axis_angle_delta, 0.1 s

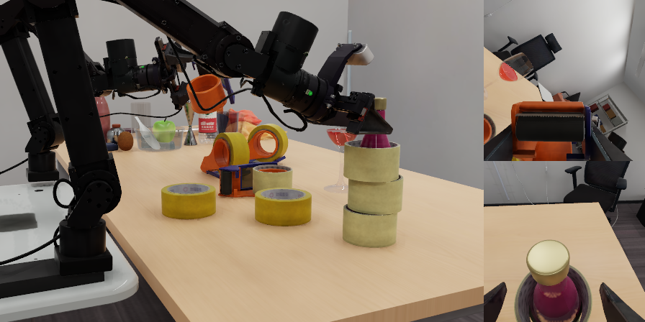R 426 -355 187, 90 -6 -42, -7 -100 -1, 87. L 321 86 264, 83 -54 14, -37 -36 86, 60. Camera -103 -1048 288, 41 89 -18, 91 -42 0

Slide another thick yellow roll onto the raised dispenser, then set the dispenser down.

right position: -2.9 0.3 0.4; rotation: 0.08 1.00 0.03 1.3; gripper: 8.8
left position: -0.9 0.6 -3.0; rotation: 0.20 0.98 0.00 7.0; gripper: 1.9
